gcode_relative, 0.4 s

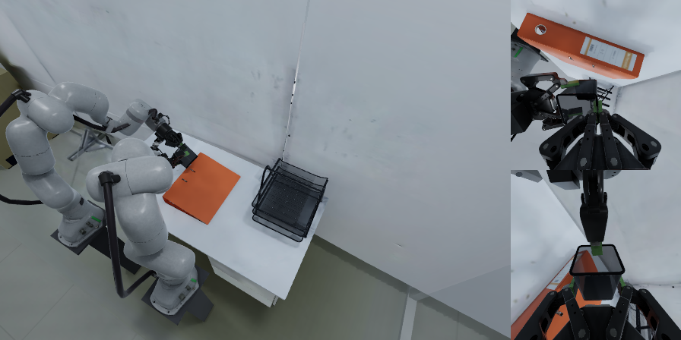R 481 7 176, 89 -9 -45, 35 -50 79, 77. L 528 47 180, -8 -85 -51, 93 12 -35, 3. Camera -92 -736 1238, 52 28 -81, 48 -88 0

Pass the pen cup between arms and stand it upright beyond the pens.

T1 G91 G1 X0.4 Y-0.4 Z0.5 A-0.1 B0.2 C0.0 S87.6
T2 G91 G1 X0.9 Y0.0 Z-0.9 A0.0 B-0.3 C0.0 S0.0
